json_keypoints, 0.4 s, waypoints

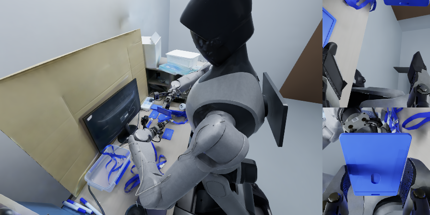R 320 -216 206, 10 96 -25, 12 -26 -96, 64. L 276 -102 172, -30 -90 -31, -43 -16 89, 79. Camera 72 552 856, 26 -75 -61, -94 -33 0
{"right": {"points": [308.2, -331.3, 235.9, 315.2, -204.8, 246.0, 325.6, -226.7, 165.7]}, "left": {"points": [311.4, 6.6, 209.4, 254.6, -109.9, 216.6, 296.8, -93.7, 128.2]}}

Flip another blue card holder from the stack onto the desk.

{"right": {"points": [294.5, -281.9, 213.4, 300.2, -160.0, 246.0, 310.4, -165.2, 167.9]}, "left": {"points": [291.1, 7.7, 201.5, 265.7, -110.3, 249.5, 283.3, -111.9, 151.4]}}
